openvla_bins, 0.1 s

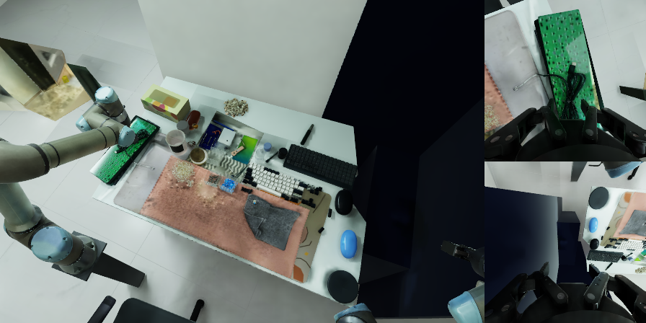R 619 246 849, 19 2 98, -94 -27 19, 88. L -531 -113 1445, -1 47 88, -72 -62 32, 63. Camera 1307, 0 -47 -88

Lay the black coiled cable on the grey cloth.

128 128 128 128 128 128 255 128 128 130 128 128 128 181
